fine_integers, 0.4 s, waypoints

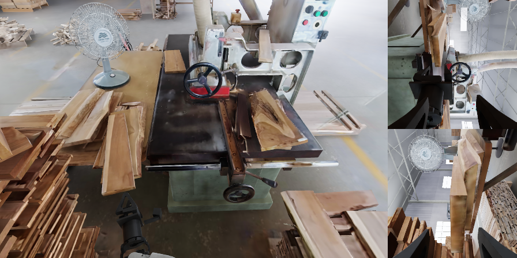R 564 170 71, 100 6 3, 3 0 -100, 51. L 356 279 120, 99 -17 0, 0 0 100, 51. Base. Head -16 42. Camera 171 40 725, 71 -21 -67, -28 -96 0
56437,17017,7101,-12211,11418,-11804,5139,35614,27937,12017,12851,10840,10876,5057,0,0,0,-2815,7399

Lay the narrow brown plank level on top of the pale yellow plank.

done
